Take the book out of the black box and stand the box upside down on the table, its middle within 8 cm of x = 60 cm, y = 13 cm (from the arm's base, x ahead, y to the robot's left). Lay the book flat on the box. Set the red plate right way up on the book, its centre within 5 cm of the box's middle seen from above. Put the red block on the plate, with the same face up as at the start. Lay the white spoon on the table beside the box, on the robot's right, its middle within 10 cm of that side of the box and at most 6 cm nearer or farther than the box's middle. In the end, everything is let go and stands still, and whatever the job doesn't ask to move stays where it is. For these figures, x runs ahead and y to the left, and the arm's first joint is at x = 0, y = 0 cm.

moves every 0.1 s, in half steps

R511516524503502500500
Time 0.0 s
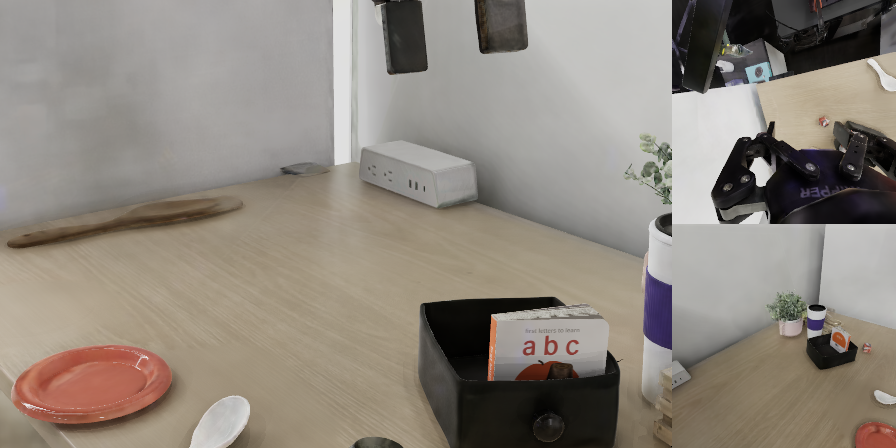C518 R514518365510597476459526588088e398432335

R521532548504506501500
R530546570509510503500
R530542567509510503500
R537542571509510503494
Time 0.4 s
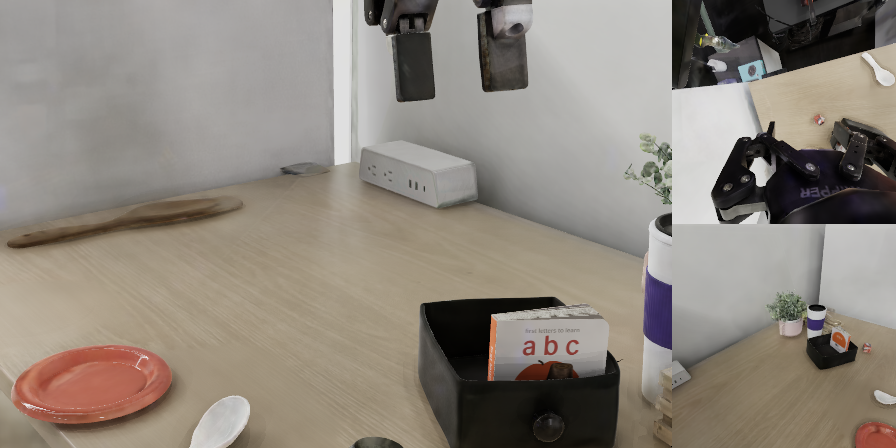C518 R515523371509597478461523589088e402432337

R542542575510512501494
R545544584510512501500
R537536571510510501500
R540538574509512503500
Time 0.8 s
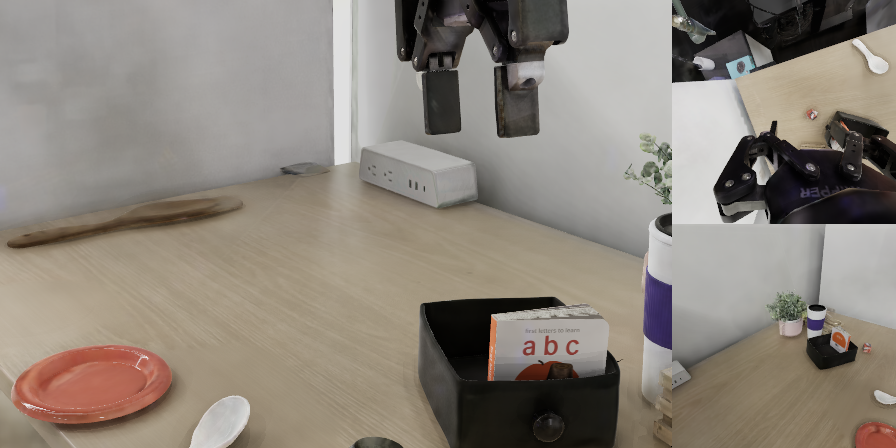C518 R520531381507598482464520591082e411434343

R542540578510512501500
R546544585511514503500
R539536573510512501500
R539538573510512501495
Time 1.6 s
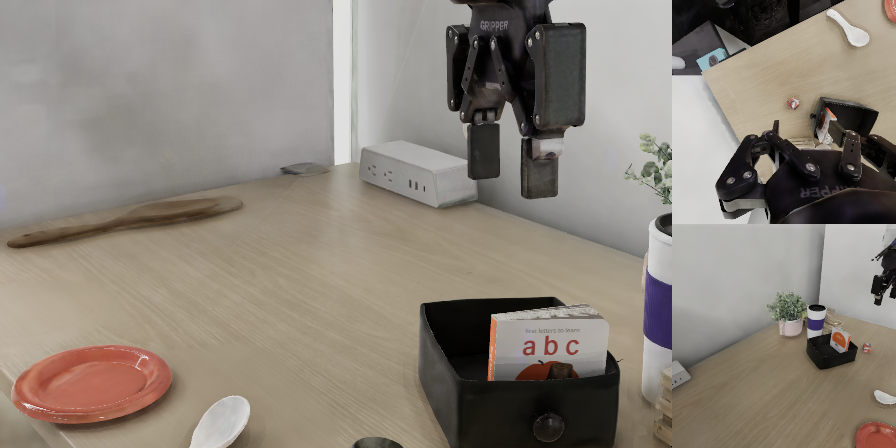C518 R528544400503599488472512595077e426439352

R542542578510512501500
R545546587511514500500
R539536573510512501500
R539540575510512501495
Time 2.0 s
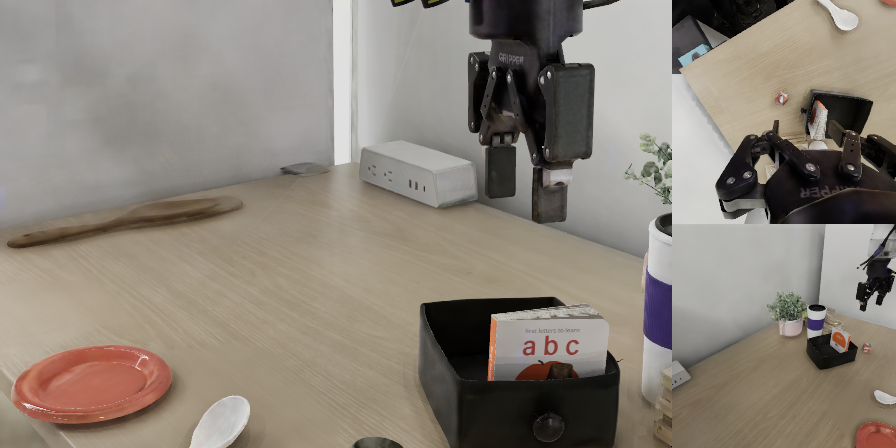C518 R532550409502600492476508597076e433444357

R542540578510512501495
R543542582510512501500
R539538573510512501500
R533540559509510503500
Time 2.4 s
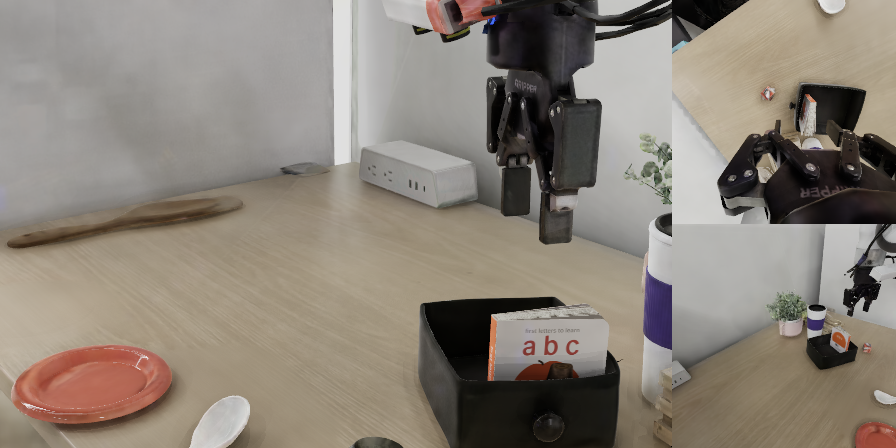C518 R536556417501600495479505598072e438448362

R527540545507508501500
R522536535507508501500
R518530531506508500500
R515524528506508500500
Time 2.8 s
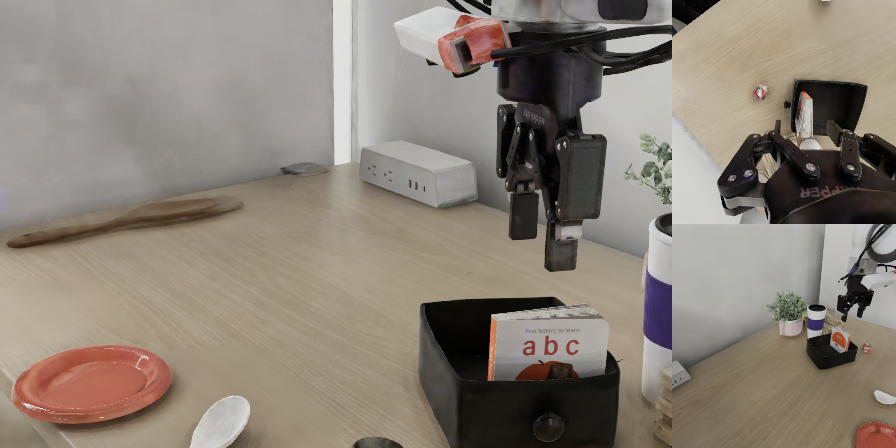C518 R538562421500600497481503598072e442453364

R513518527506506500500
R512516525506506500500
R513516524506506500500
R512516522506506500500
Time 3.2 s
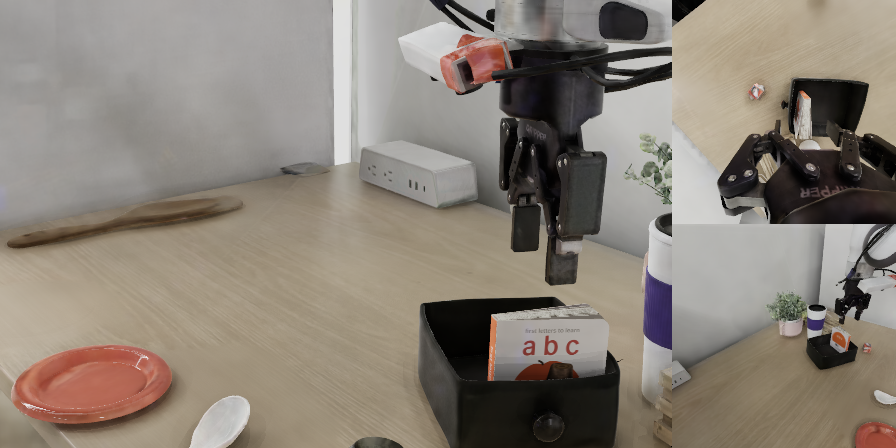C518 R539565422499600497482502598072e444454365

R512514522506506500500
R510508521506506500500
R509502520504504498500
R509498517504504498500
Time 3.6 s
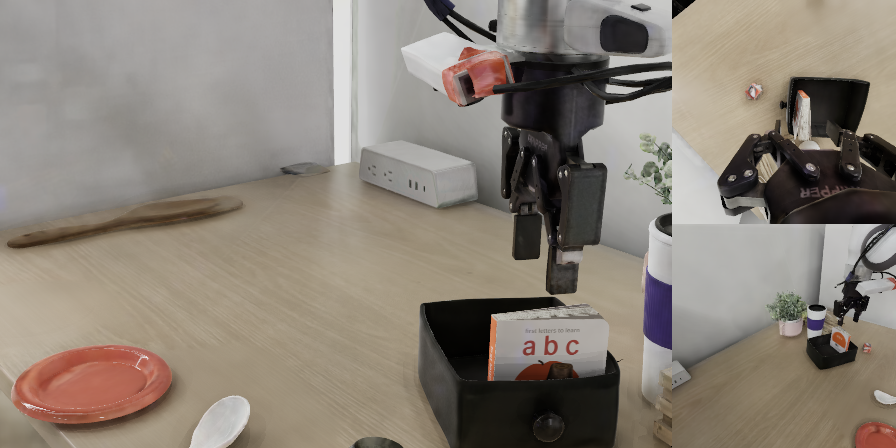C518 R539567423499600498483502598072e445455366

R507498515
R507498515
R506498514
R506498511
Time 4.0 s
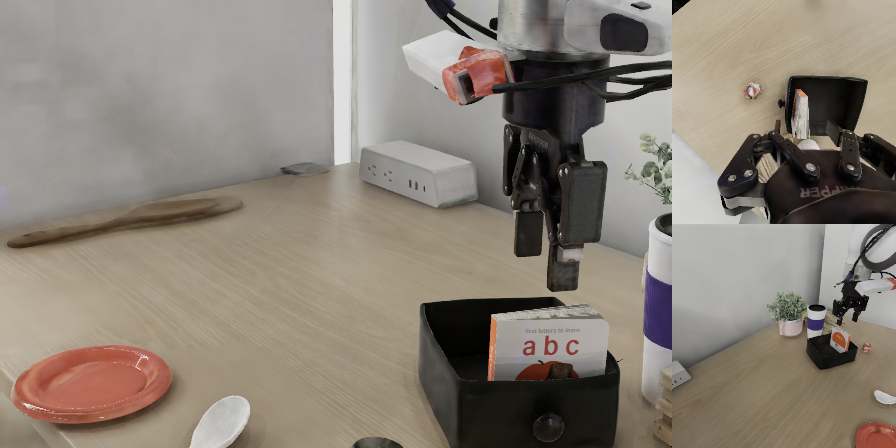C518 R540567424500600499484501599072e445455366

R503500508
R503500506
hold
hold
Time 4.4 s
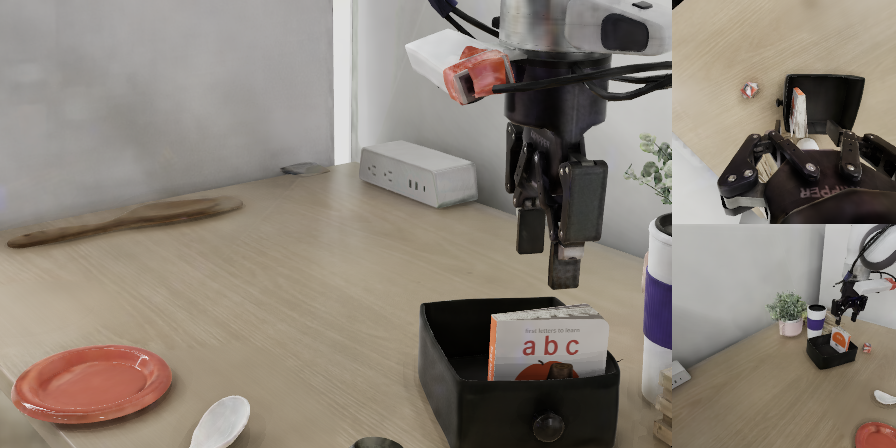C518 R540567425500600500485500599072e445456366

hold
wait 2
R507524501500498500500
R516548507500496500500
R514566505
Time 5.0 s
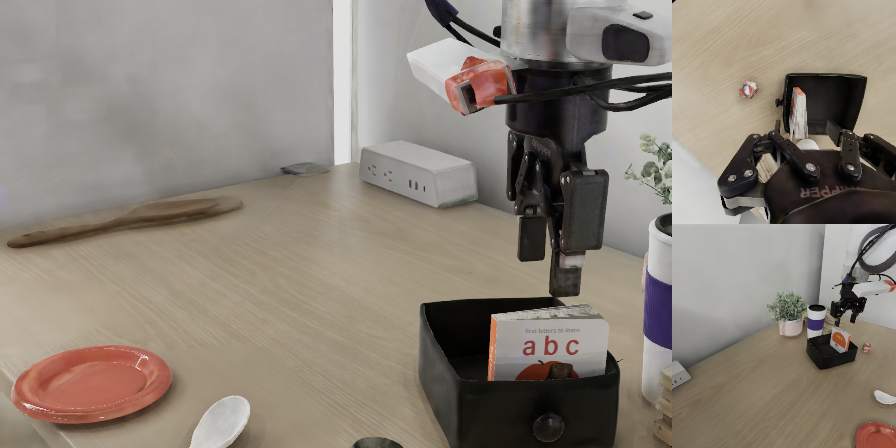C518 R541570426500600500485500599072e446457367

R513576504
R509566503
R507552501
R506528500500496500460
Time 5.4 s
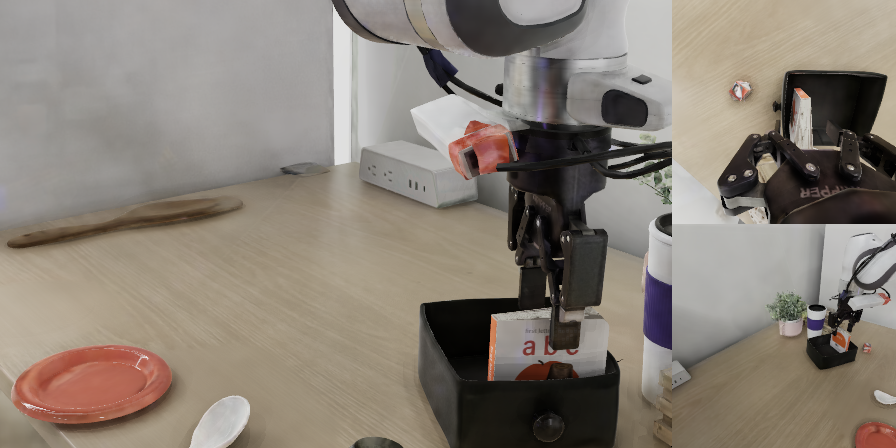C518 R541580426500600500485500599070e450462369

R506510500500496500460
R506498500500496500460
R504494498500496500460
R503496497500496500460
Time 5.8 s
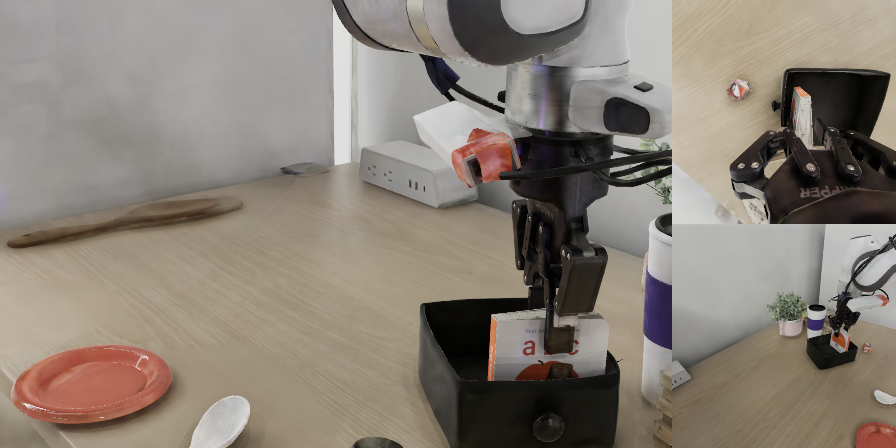C518 R542581427500600500485500599035e450463370

R501498496500496500461
R498500496500496500470
R498500496500496500480
R498500496500496500486
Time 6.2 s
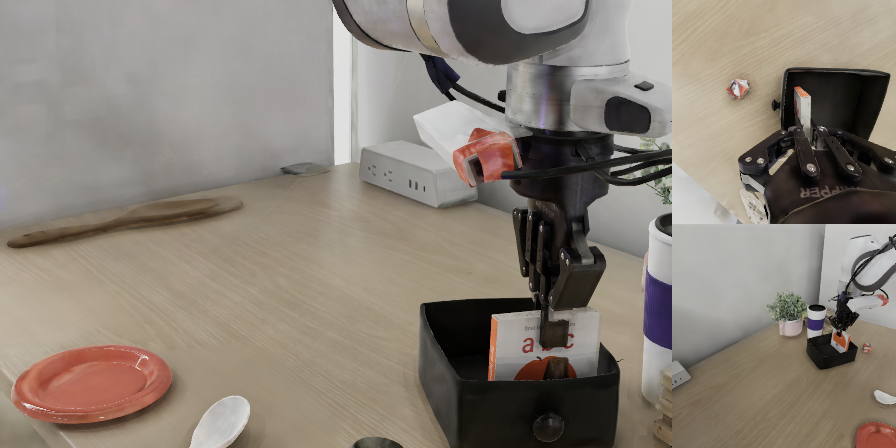C518 R542581427500600500484500599015e450463370

R498500496500498500486
R498500496500498500486
R498500496
R498500496
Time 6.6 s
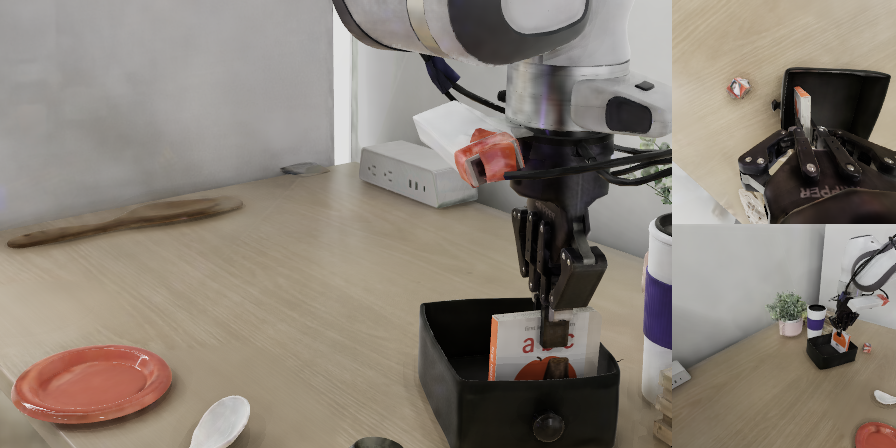C518 R542581427500600500483500598015e450462369

R498500496
R498500496
R498456496
R498414496
R497374497
R493346499
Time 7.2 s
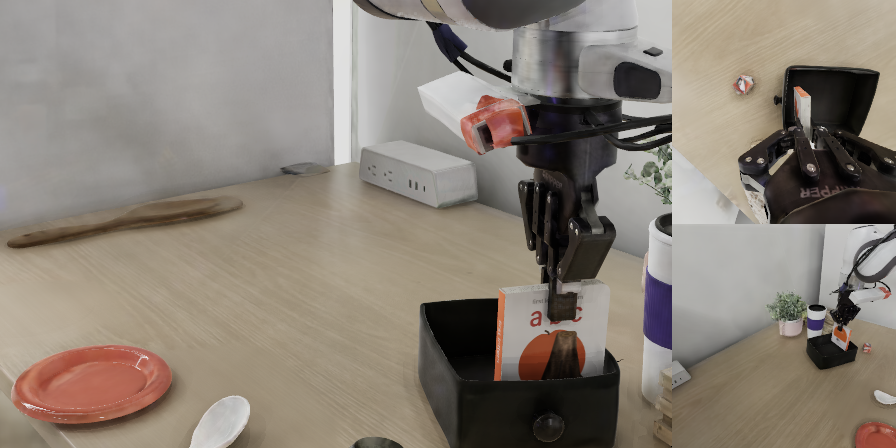C518 R543572426501600500483500598014e449460368

R490378499
R490422499
R490468499
R492494500
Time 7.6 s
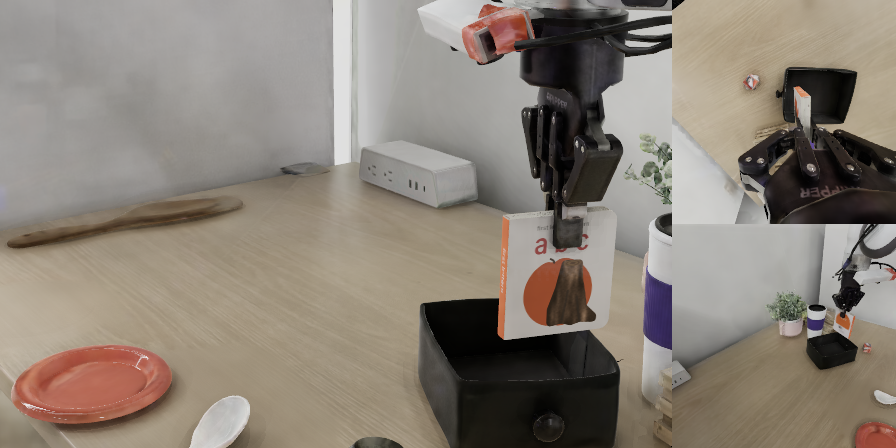C518 R543560426501600501483500598014e445455366

R492500500
R493498502
R494498503
R497496503
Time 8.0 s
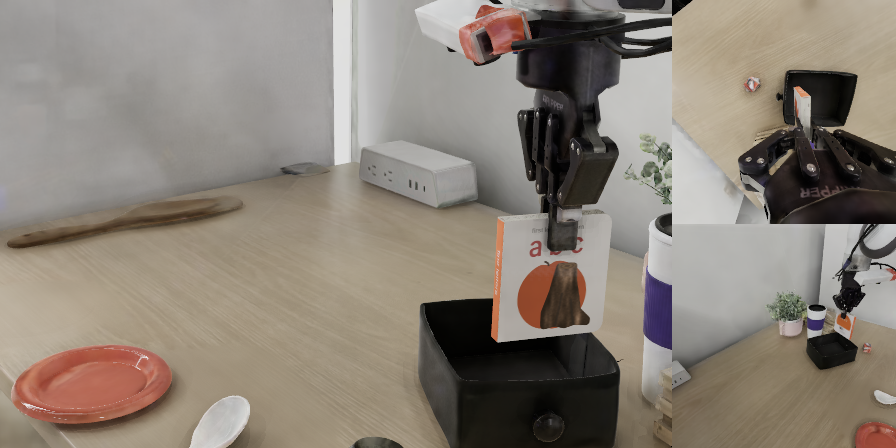C518 R542560426500600500482500598014e445455366

R500496503
R501496501
R503496503
R503496503
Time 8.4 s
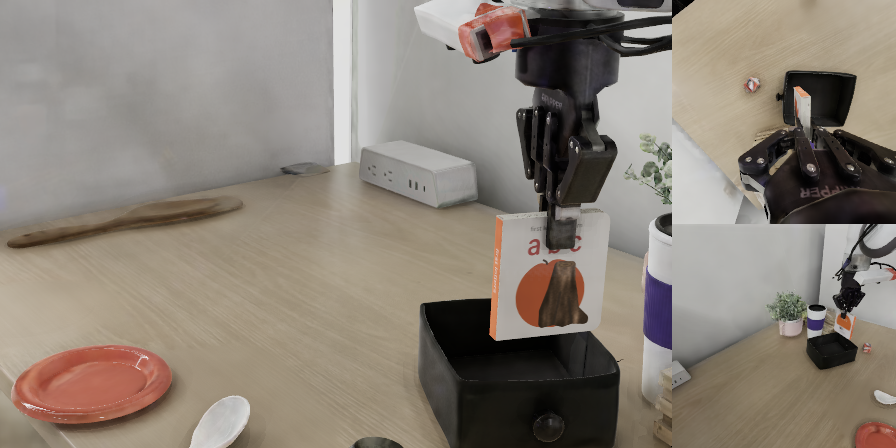C518 R542560426500600500482500598014e445455366

hold
hold
hold
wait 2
R473500488500510500490
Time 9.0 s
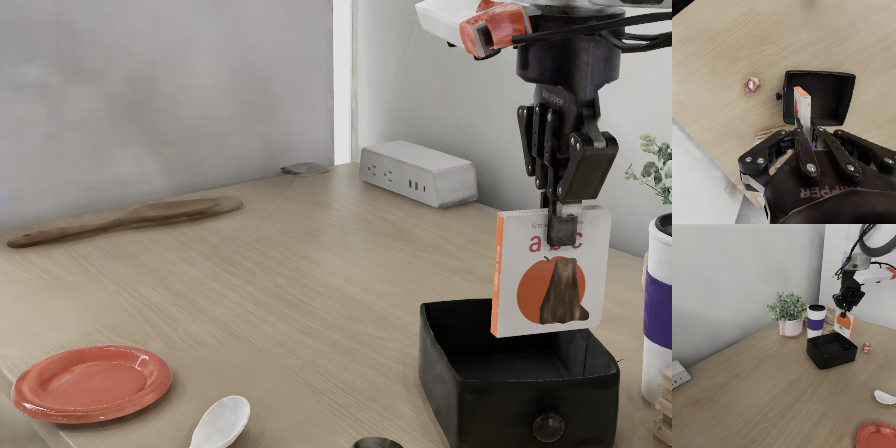C518 R542559426500600500482500598014e444455366

R446496476500518500490
R418494467500526500490
R426488471501522499490
R416486467501522496490
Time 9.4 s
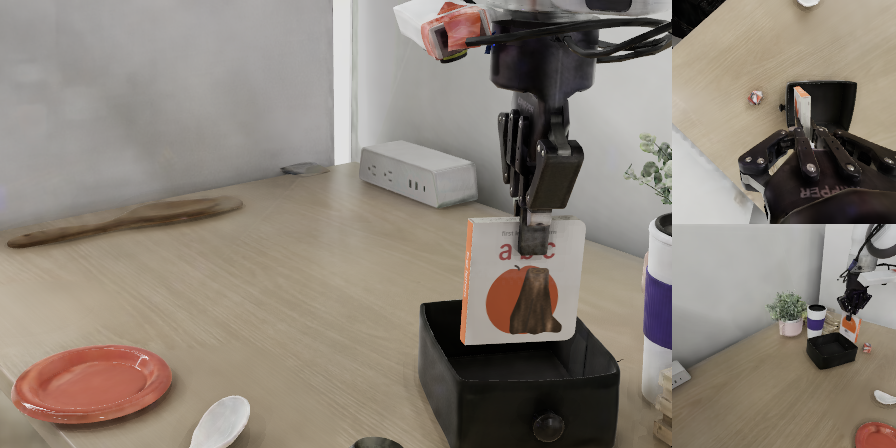C518 R535560423498600499491501600014e441451364

R408488463501526496490
R397492458501530496490
R416494464501522496490
R413496461503524494490
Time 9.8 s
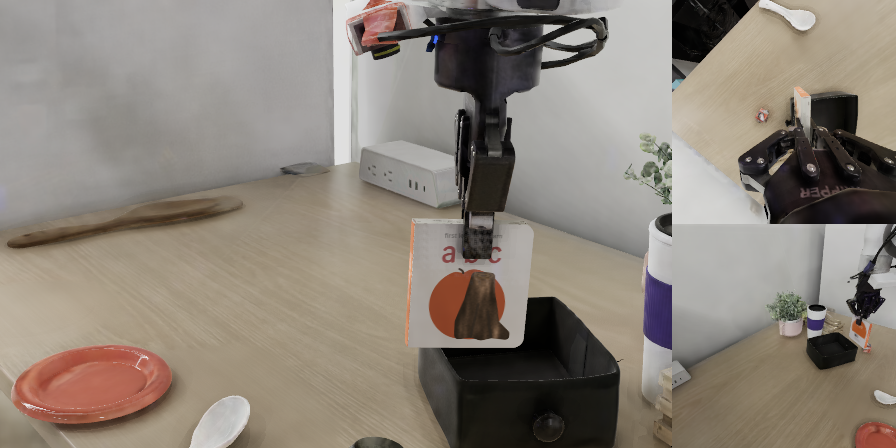C518 R525560420497600498500502600014e434446361

R411500457503526494490
R401504453503530494490
R418502461503524494490
R420512463503526494490
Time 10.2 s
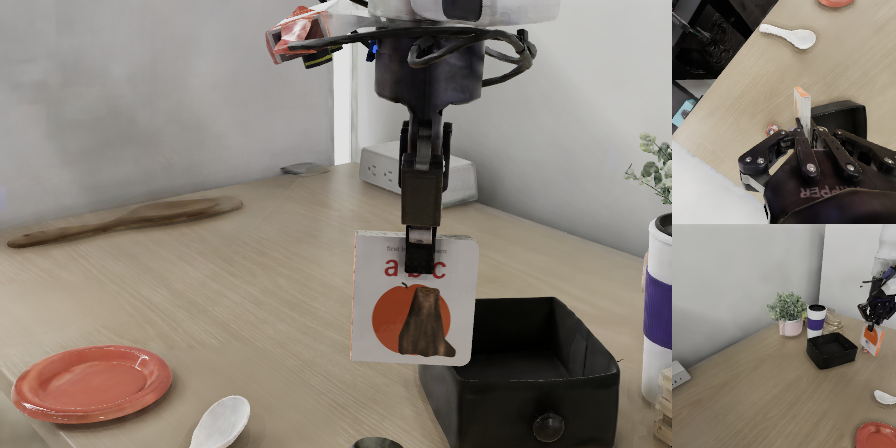C518 R514561415497600498513502599014e427441356

R418524461504528493490
R421530464503530494490
R430550467503530494490
R446560473503528494490
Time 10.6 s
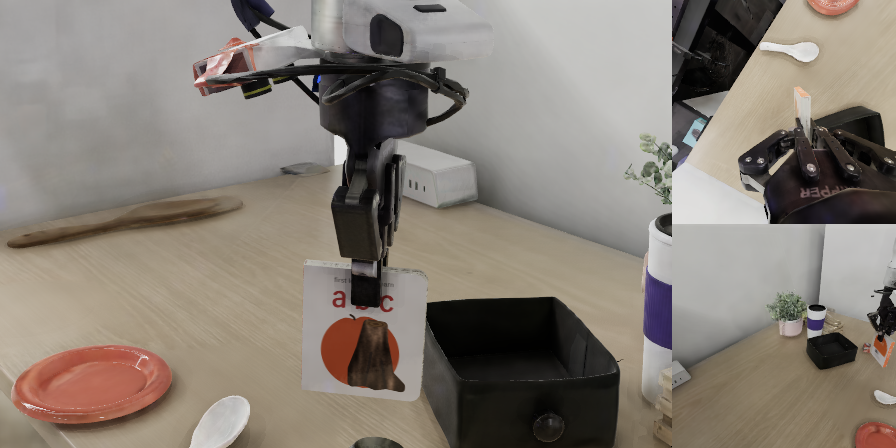C518 R504567411497600499525502597014e422438354

R457564479503526494490
R470552482503520494490
R480546489503514494490
R489542495503510494490
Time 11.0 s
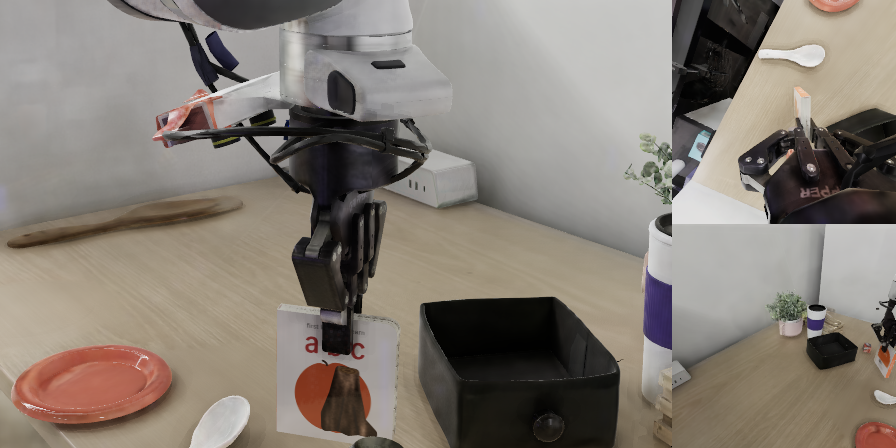C518 R500574409498600499533502594014e423439355

R493540496501508496490
R494538497501508496490
R496534499501506496490
R496524499501506496490
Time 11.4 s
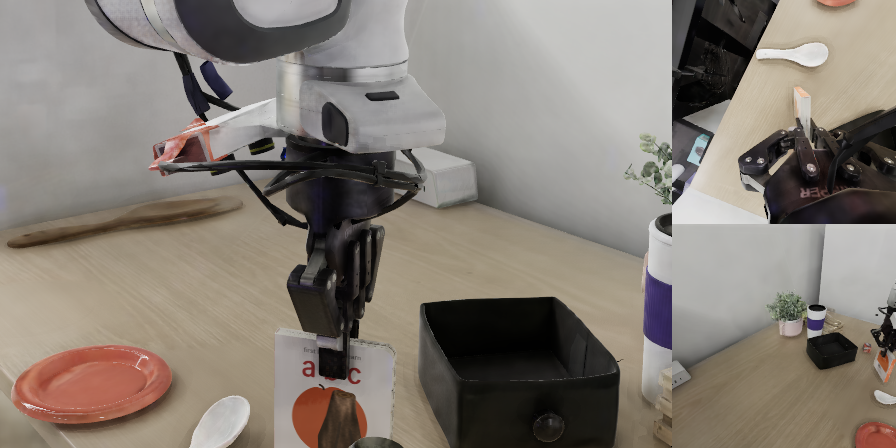C518 R500579408498600499534502594014e425440356

R497522497501504496490
R497522497501504496490
R497524497503504494490
R497524497501504496490
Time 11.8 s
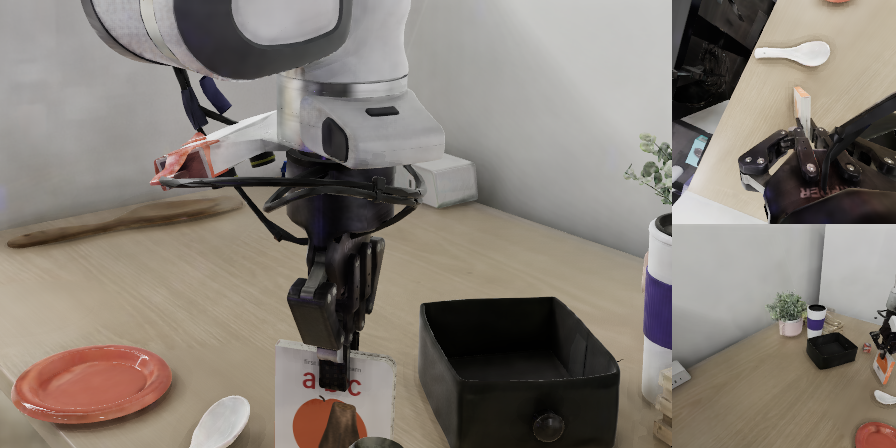C518 R500581408498600499534502594014e426440357

R496520499501504496490
R496514499501504496490
R499508499501504496540
R499506499501504496540
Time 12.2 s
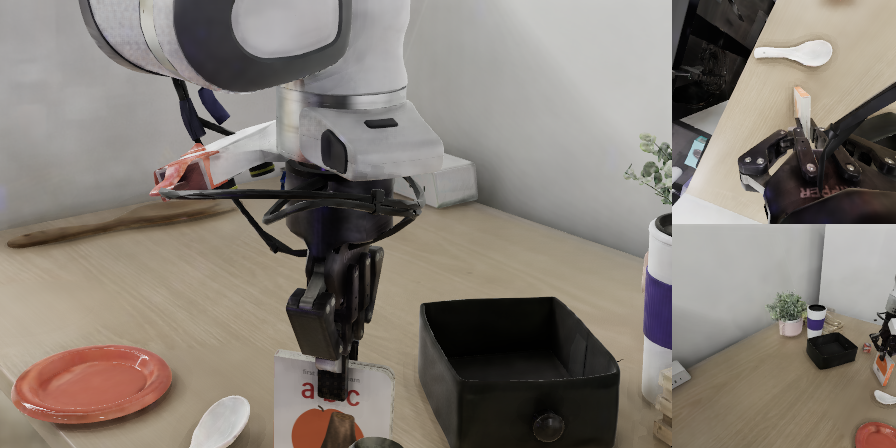C518 R499583408498600499534502594020e427441358

R499504499503504494539
R499504499503504494530
R494506497501504496521
R493504496501502499512
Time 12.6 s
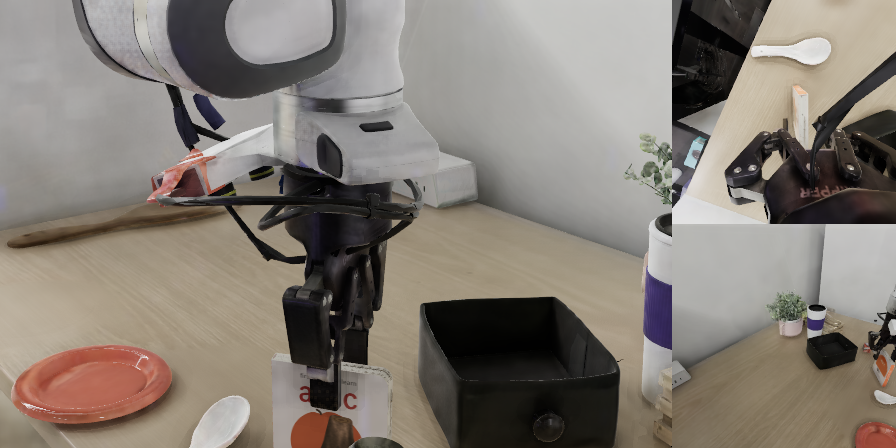C518 R500583408500600500536500593054e427441358

R494502497
hold
R499496499
R500496500
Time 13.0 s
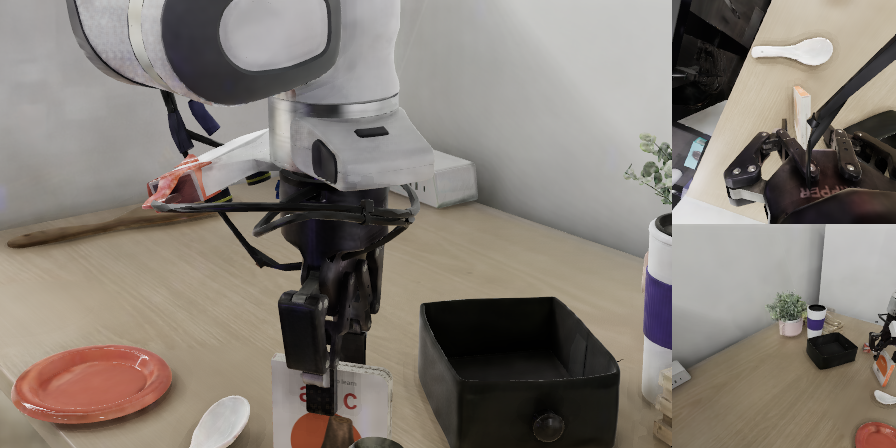C518 R499584408500600500536500593055e427441358

R499496501
R499496501
R499496501
R497496500
R497496500
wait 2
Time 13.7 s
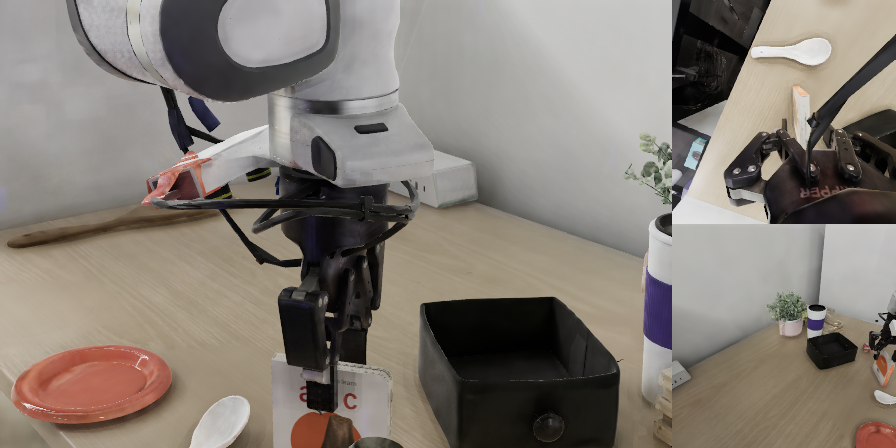C518 R499583408500600500536500593055e426441357

hold
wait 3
R500466500
R500430500
R507410498500504503500
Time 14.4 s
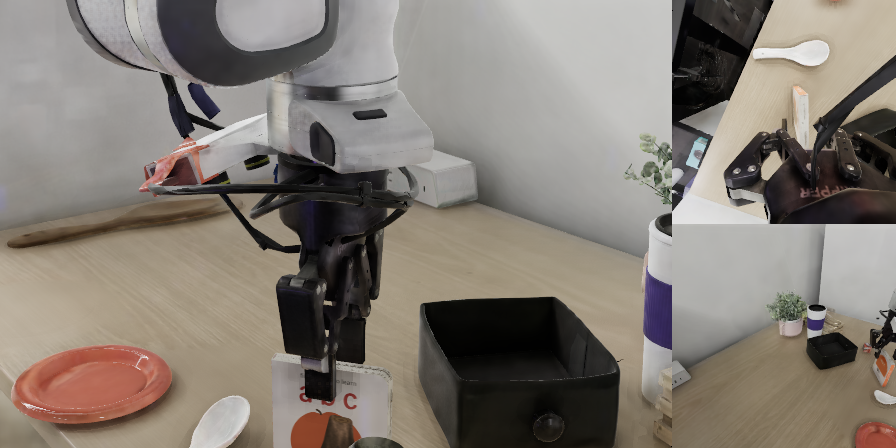C518 R499581408500600500536500593055e425440357

R517402500503510503500
R537426499507522507500
R556456496510534510500
R575484491510542512500
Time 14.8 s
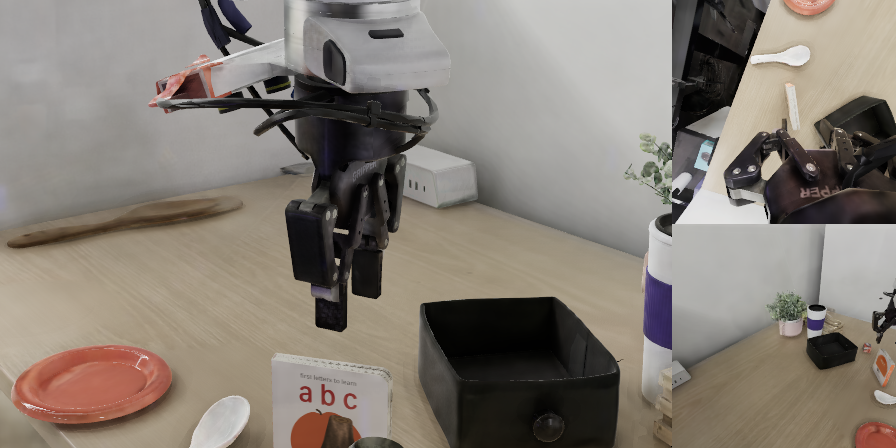C518 R503567409498600506546496589055e420437352

R586502491510548515500
R593510495510550515500
R596516500512552517500
R598518504512552517495
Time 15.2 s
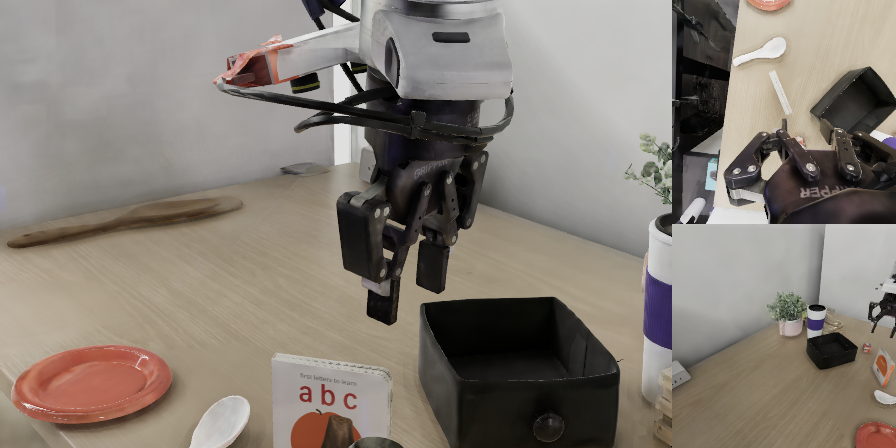C518 R513565407494599515566492575054e425439353

R598518504512552517495
R596520503512552517500
R593524503510552518500
R589534505512552519500
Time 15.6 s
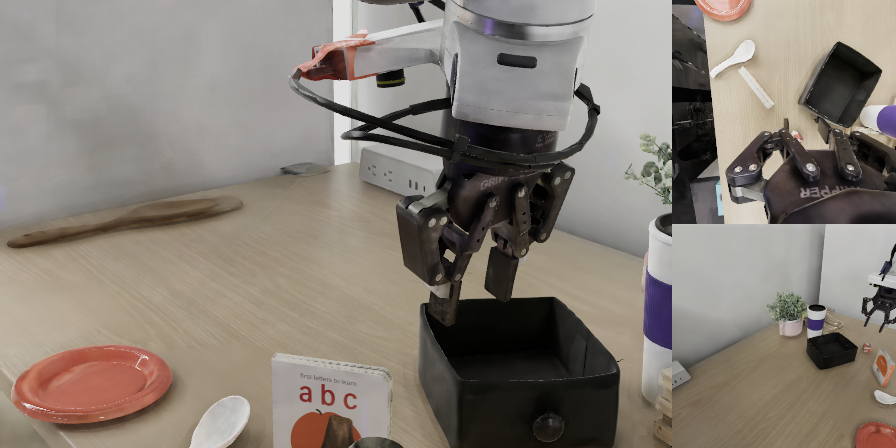C518 R524566408493597525583492556050e433443355

R586542505513552518500
R579554506512550517500
R569558505510544515500
R561554505509538514500
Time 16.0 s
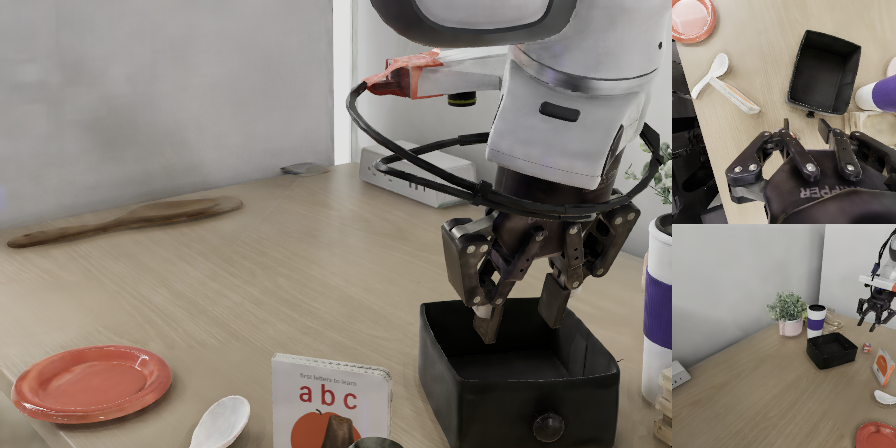C518 R532571409492594534593495535050e440448356

R554550507506532511500
R548546504505528510500
R543540505503524506500
R538538503503520506500
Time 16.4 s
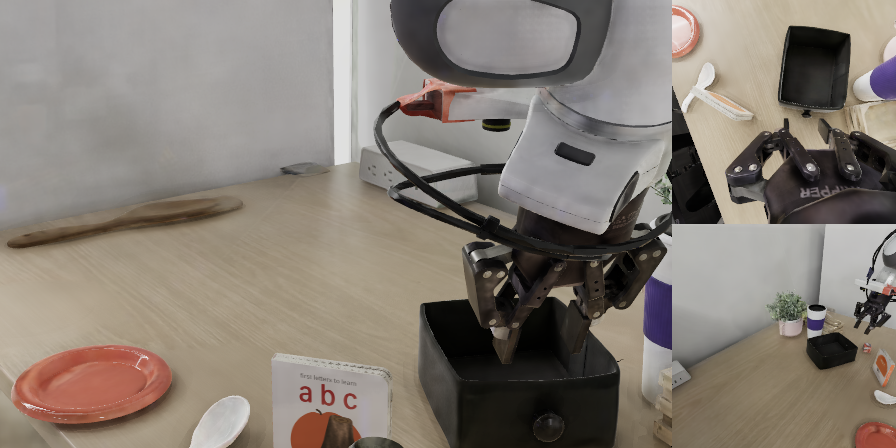C518 R536575409492592537597498525050e444451357

R535536503502518504500
R535534503503518503500
R535534503503518503500
R533532501503516503500
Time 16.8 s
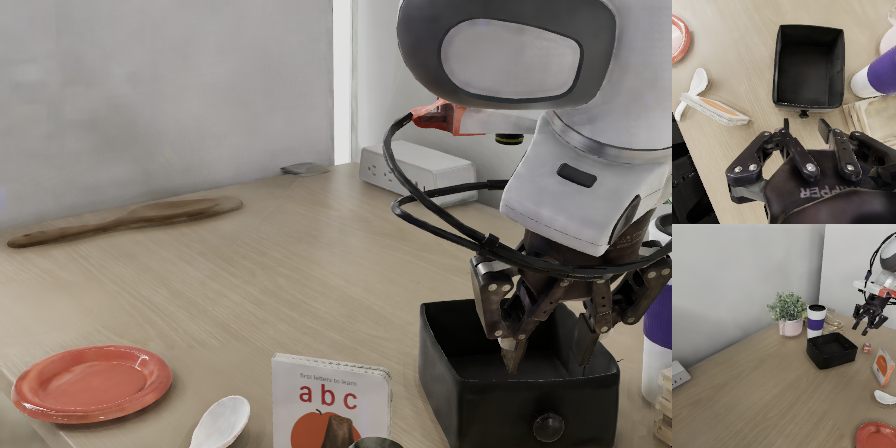C518 R538578410493592540598499519050e446453358

R528528499500512503500
R527524498500510503500
R525520499499508501500
R523518499499508501500
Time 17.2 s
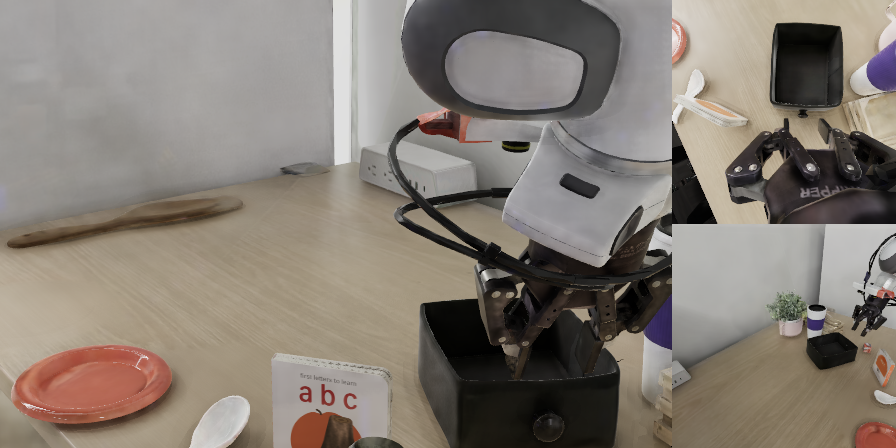C518 R538579410493591540599500517050e447454358

R523518499499508501500
R521518498499508501500
R520518497
R514514497
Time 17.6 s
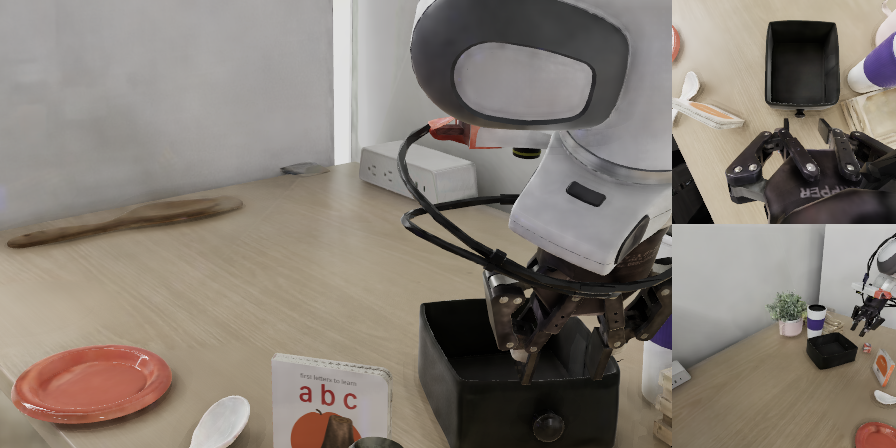C518 R541580410494591540599500514050e448455358

R508508497
hold
hold
R497496500
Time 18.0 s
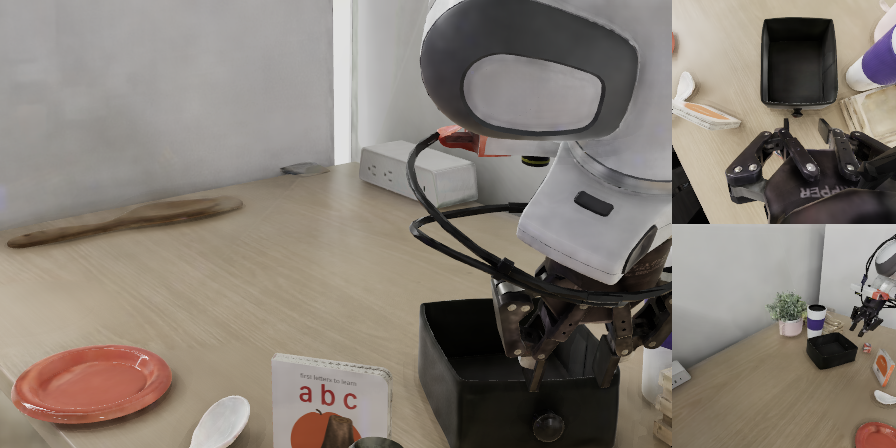C518 R542581410494591541599500513050e450456358

R496496499
R496496496
R496498496
R496496496
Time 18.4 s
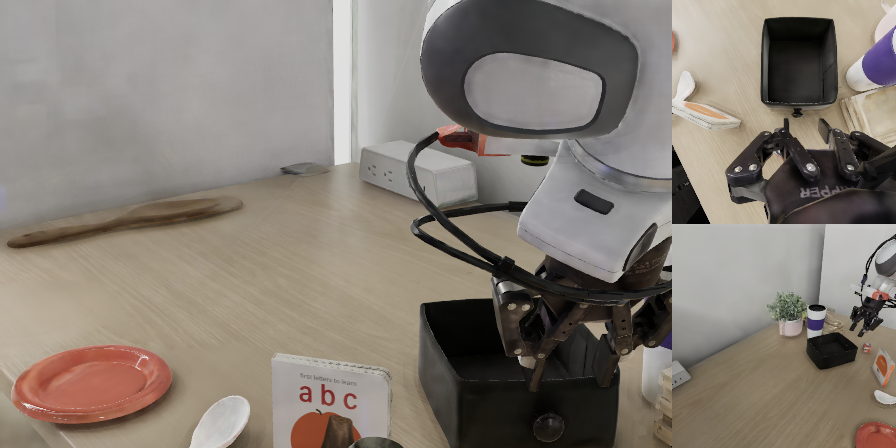C518 R542581410494591540599500514050e450456358

R497496497
R496496499
R496496499
R496496499
R496496499
R496498499
R496498499
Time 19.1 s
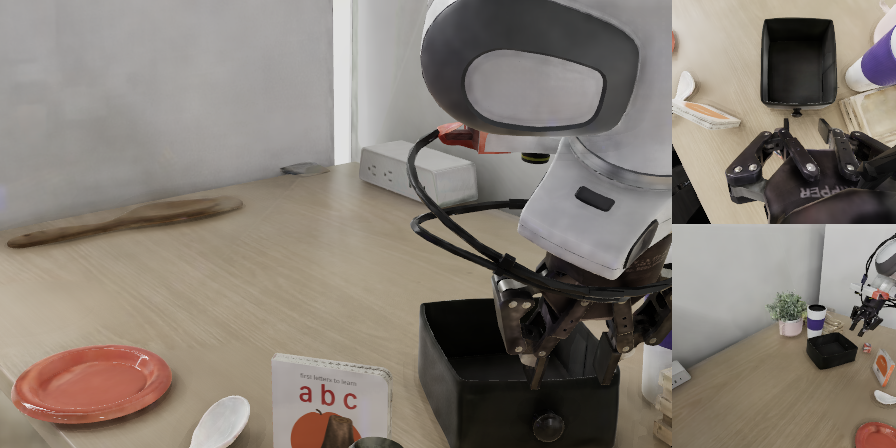C518 R542581410494591540599500514050e449456358

R494500497
R494500497
R496500499
hold
hold
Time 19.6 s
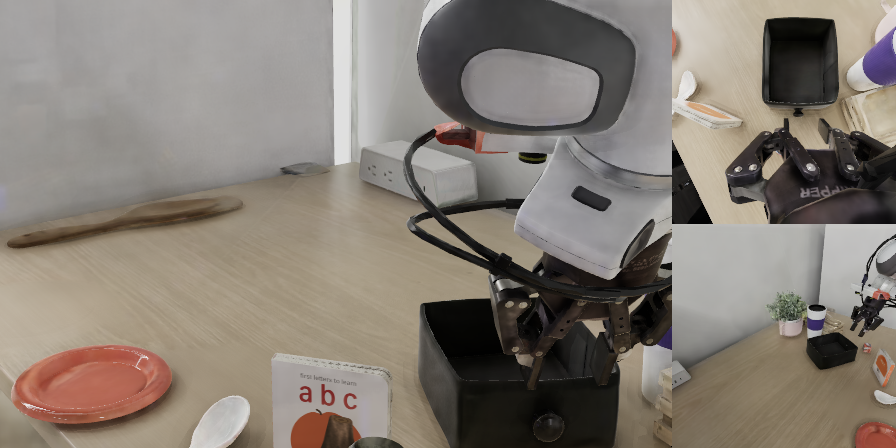C518 R541581410494591540599500513050e449456358

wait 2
R499516504
R499532510
R498548514
R501560520
R504566525
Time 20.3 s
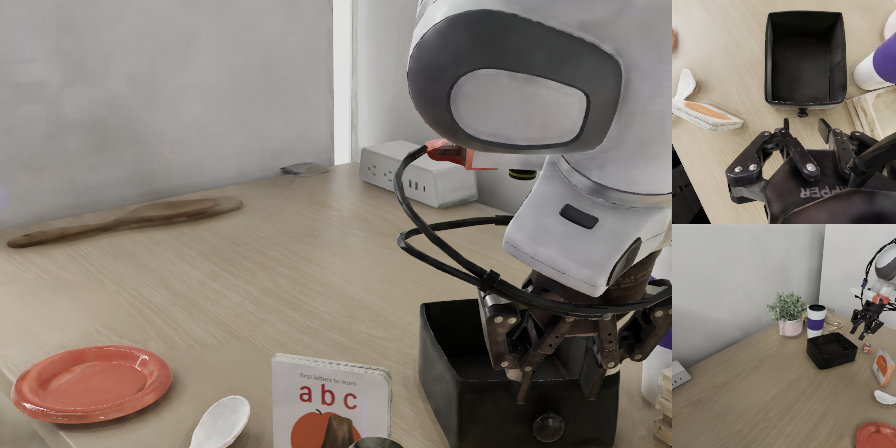C518 R539585410493592539599501514050e450457359

R508568527
R511560527
R513550527
R518534525506500497500
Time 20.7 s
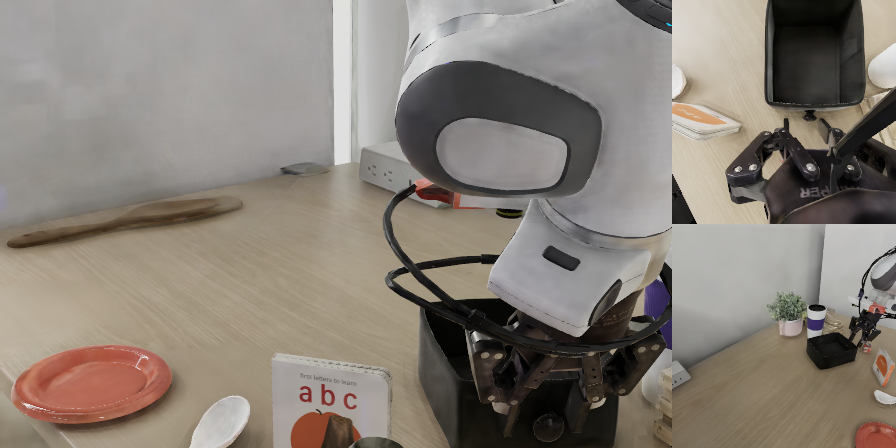C518 R538592411493592538599502514050e452459360

R520522522506500497500
R520516519507500496460
R520512519507500496460
R519514518506500497460
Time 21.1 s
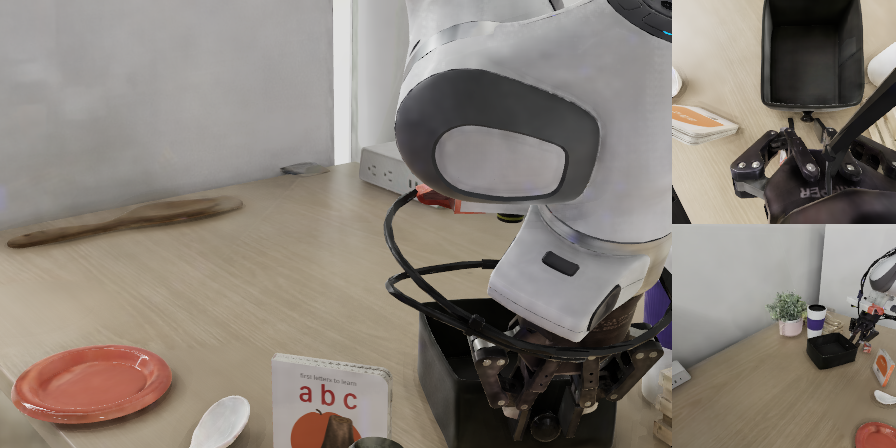C518 R538593412494592538599501513032e453460361

R516514518507498498464
R513516515504498498473
R509516511503498500479
R504516507501498501480
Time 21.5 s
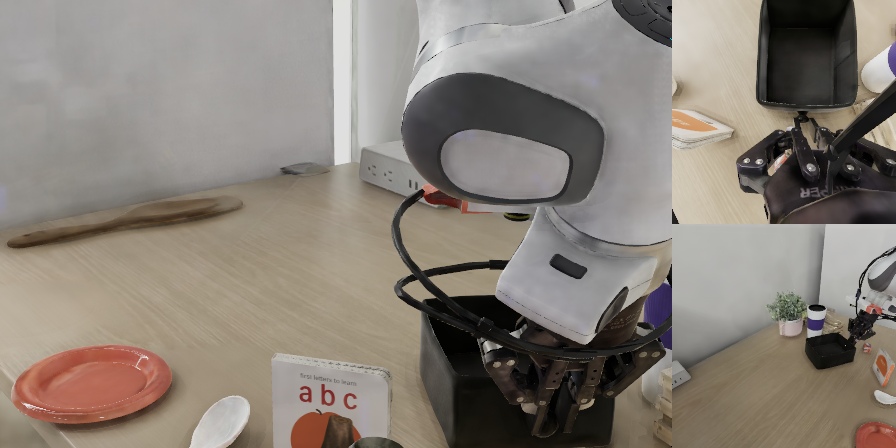C518 R540592414495591540599500513020e453461361

R500516503500498500480
R497516500
R496516499
R496516499
